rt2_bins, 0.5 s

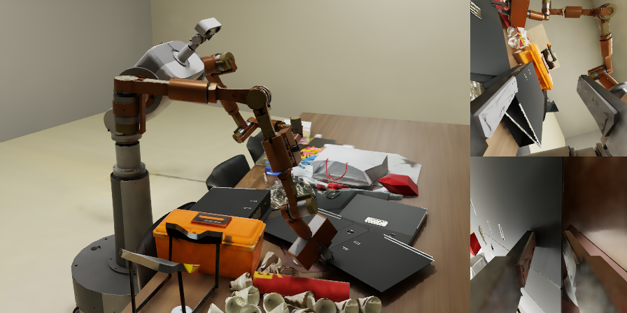R 890 -315 48, 39 50 -77, -47 -61 -63, 22. L 639 150 211, -4 -100 -1, -38 1 93, 50. Base. Camera 1019 -1721 902, -28 90 -34, 95 30 0

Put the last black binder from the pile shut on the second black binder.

0 150 132 131 135 123 129 255 128 128 128 128 128 128 103 128 128 128
